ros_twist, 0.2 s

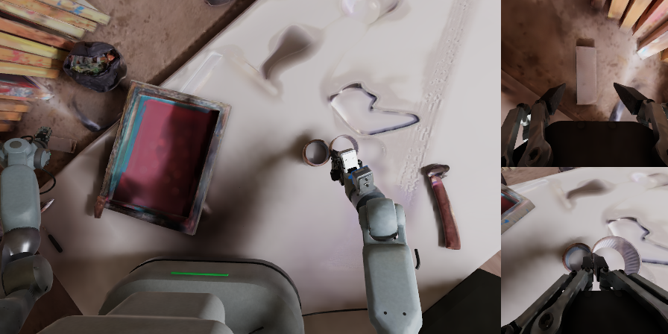R 385 -385 183, 60 22 -77, 35 -94 0, 5. L 428 609 72, 22 37 -90, 97 -17 17, 87. Camera 299 -198 1147, 4 7 -100, 0 -100 -7

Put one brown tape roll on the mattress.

right_twist: {linear: {x: 0.084, y: 0.118, z: 0.001}, angular: {x: -0.02, y: 0.03, z: 0.06}}
right_gripper: {position: 0.000}
left_twist: {linear: {x: 0.003, y: 0.005, z: -0.018}, angular: {x: 0.00, y: 0.00, z: 0.00}}
left_gripper: {position: 0.087}
